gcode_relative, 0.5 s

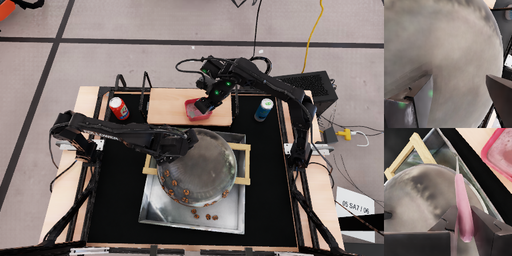R 135 -39 234, -19 46 -87, 70 -56 -45, 11. L -18 24 206, 25 -52 -82, 35 -74 57, 49. Camera -294 -9 1026, 40 2 -91, 3 -100 -1

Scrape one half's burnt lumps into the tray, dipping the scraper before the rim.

T1 G91 G1 X68.6 Y-2.3 Z-32.9 A-3.1 B1.1 C-2.0 S0.0
T2 G91 G1 X0.2 Y0.0 Z0.6 A0.0 B0.0 C0.0 S49.7
